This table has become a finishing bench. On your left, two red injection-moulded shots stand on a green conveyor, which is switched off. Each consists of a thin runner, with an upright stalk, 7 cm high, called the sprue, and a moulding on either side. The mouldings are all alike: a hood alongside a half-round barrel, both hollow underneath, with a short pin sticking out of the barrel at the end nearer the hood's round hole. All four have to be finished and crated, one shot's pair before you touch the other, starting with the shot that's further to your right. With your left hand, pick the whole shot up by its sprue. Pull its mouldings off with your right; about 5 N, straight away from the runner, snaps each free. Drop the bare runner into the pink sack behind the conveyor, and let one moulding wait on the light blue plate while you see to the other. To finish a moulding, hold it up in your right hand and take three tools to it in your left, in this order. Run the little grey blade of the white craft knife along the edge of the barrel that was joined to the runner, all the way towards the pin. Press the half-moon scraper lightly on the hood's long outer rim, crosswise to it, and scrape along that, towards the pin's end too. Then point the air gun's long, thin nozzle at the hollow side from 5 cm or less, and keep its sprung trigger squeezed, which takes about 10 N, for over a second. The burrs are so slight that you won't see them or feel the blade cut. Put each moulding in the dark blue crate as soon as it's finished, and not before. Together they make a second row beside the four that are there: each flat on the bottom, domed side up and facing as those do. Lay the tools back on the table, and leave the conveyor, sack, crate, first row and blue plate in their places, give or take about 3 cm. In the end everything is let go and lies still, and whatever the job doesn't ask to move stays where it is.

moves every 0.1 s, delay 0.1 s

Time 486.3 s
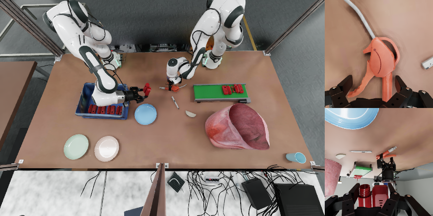C570 R464706356576550541452501588064e368606419 L516763400502600500486500401090e584608435

L497500501
L499501502
L501501502
L502501502
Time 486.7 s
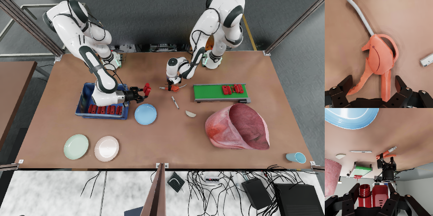C570 R464706356576550541452501588064e368606419 L515762400501600499487499401090e583608435

L503500501
L502500501
hold
hold
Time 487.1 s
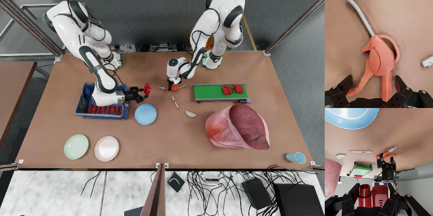C570 R464706356576550541452501588064e368606419 L515763400500600500486500401090e583609435

hold
hold
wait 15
L501498500500499500460
L501498500500499500460
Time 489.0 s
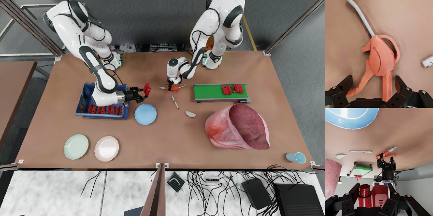C570 R464706356576550541452501588064e368606419 L515763400500600500486500401090e583608435

L501498500500499500460
L501499501500500499460
L502502504501500499460
L503504504501500498460
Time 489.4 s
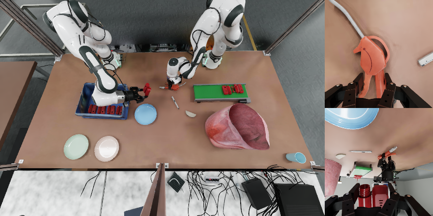C570 R464706356576550541452501588064e368606419 L515761399499600499486499401043e584608436

L503505504501500498460
L503505504501500498460
L503505504501500498460
L503505504
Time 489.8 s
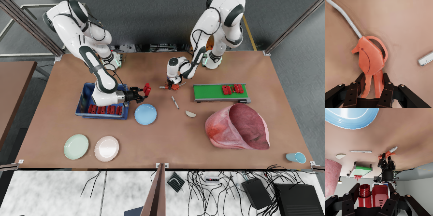C570 R464706356576550541452501588064e368606419 L515761399499600499486499401043e584608436

L503505504
L503505504
L503505504
L503502504
L503500504
L503493504
L503486503
L502477501501503499490
L501469498501507499490
L500463493501518499490
